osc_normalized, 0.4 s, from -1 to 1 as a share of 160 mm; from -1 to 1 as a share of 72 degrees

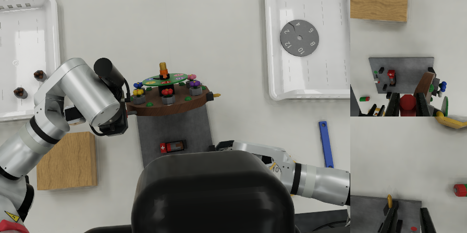R 209 -134 67, 14 2 -99, -99 -9 -14, 30. L 330 133 216, 0 -10 -100, 100 9 -1, 20. Camera 134 10 1181, 18 -1 -98, -7 -100 0

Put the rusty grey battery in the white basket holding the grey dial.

[0.181, 0.456, 0.004, 0.001, 0.001, -0.001, 0.29, 0.000, 0.000, 0.000, 0.000, 0.000, 0.000, 1.00]
